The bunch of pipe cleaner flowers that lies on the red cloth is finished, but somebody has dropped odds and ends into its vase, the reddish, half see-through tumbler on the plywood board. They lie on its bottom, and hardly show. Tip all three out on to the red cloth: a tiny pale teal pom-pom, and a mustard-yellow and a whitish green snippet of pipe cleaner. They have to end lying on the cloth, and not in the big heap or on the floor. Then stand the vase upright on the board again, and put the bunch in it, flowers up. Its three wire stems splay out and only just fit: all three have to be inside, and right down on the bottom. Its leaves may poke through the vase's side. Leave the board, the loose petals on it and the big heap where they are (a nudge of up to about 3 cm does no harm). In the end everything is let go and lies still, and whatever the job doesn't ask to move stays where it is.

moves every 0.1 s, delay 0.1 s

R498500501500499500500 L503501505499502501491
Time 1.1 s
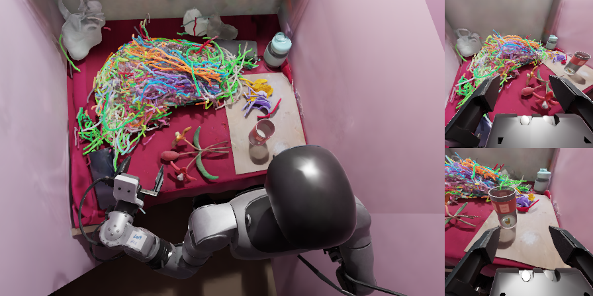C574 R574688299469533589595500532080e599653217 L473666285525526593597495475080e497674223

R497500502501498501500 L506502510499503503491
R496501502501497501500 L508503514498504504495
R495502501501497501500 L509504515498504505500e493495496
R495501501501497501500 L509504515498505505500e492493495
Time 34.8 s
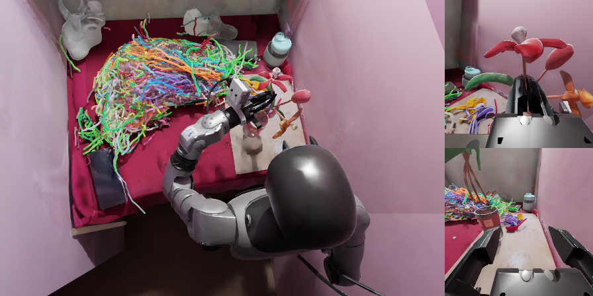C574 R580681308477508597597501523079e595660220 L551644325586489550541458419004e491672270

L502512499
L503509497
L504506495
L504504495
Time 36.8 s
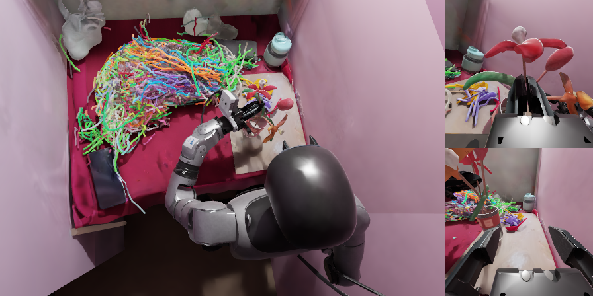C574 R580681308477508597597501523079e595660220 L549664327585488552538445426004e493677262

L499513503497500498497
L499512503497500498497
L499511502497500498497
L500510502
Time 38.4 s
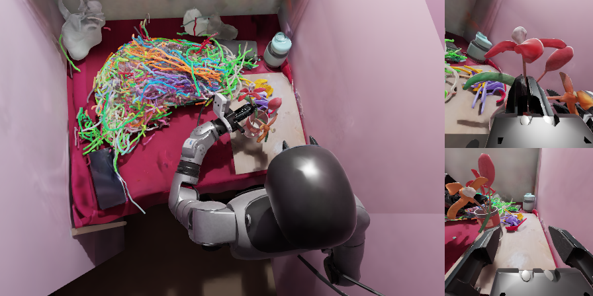C574 R580681308477508597597501523079e595660220 L547675330584489554535435432004e495678261

L502504501
L502503501499501499497
L502502500
L502501499
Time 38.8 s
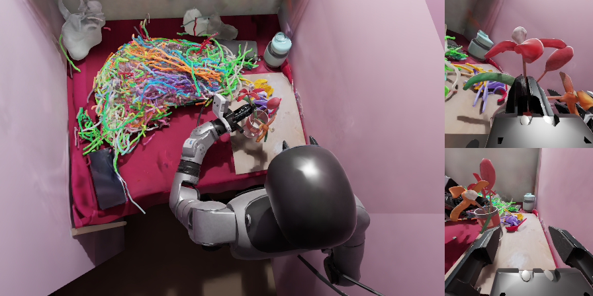C574 R580681308477508597597501523079e595660220 L547677331584488554534434433004e496678262

L502501499
L503501499
L503501499
L503501499
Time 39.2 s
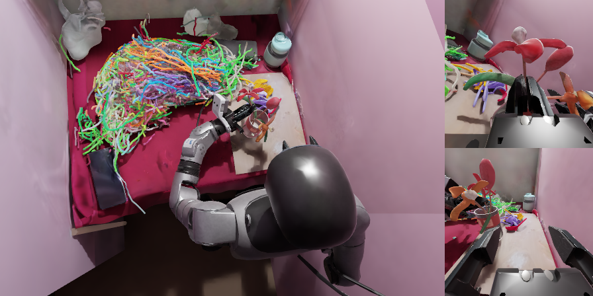C574 R580681308477508597597501523079e595660220 L547677331584488553534434432004e496678262

L502501499
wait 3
L501500500499500500525
L501500500499500500525
L500499500500500500519
L499498500
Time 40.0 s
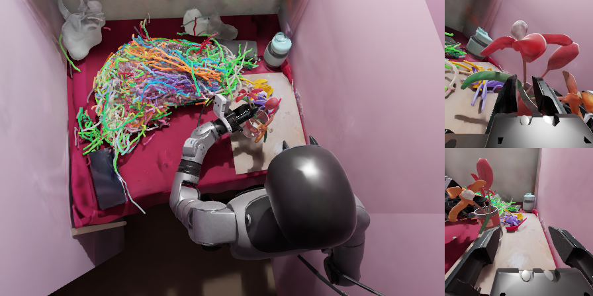C574 R580681308477508597597501523079e595660220 L548677331584489553534434433027e496678262

L499497500
L499498500
hold
L494500498
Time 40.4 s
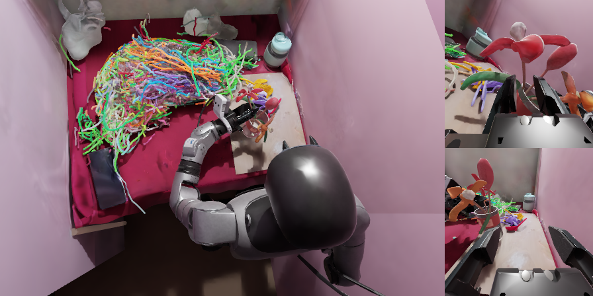C574 R580681308477508597597501523079e595660220 L548677331584489553534434433028e495678261

L489501494
L486501492
L486501492
L487499492
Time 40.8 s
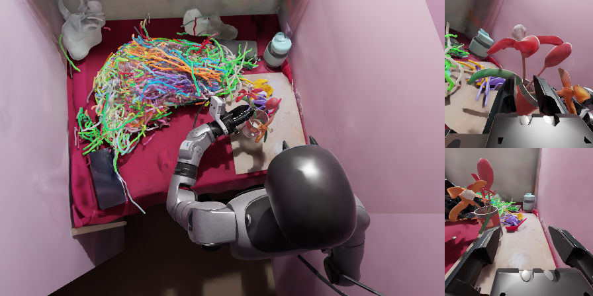C574 R580681308477508597597501523079e595660220 L544677328584489553534434432028e493678259

L486499491
L486498490
L485498491
L490498494
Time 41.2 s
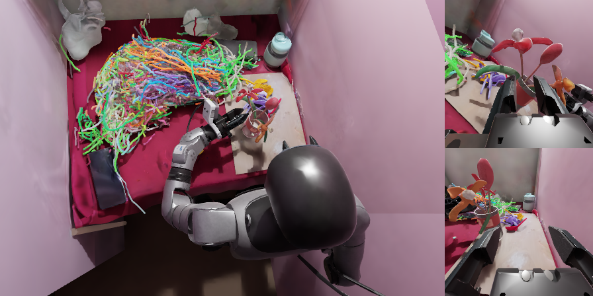C574 R580681308477508597597501523079e595660220 L539677325584489553534435432028e490677256

L490498494500500499508
L489498493499500499508
L487498493499499500505
L488497493
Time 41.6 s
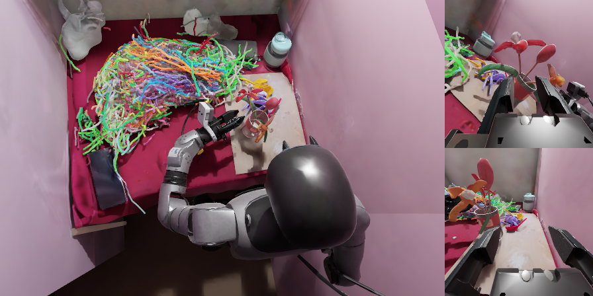C574 R580681308477508597597501523079e595660220 L536676323584488553533434432035e488676254

L489497494
L490498495
L491498496500500500510
L491498496500500500510
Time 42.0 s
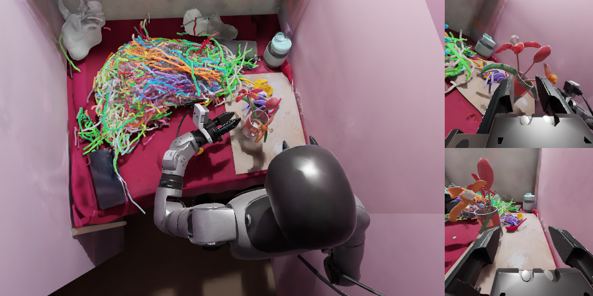C574 R580681308477508597597501523079e595660220 L533675321584488553533435432039e486676252

L492498496499500500506
L492498496
L493498497
L493499497
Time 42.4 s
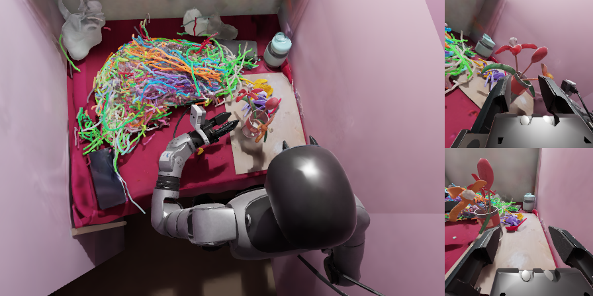C574 R580681308477508597597501523079e595660220 L531674320584488552533435432044e485675251

L493499497
L493499497
L493499497
L493499497
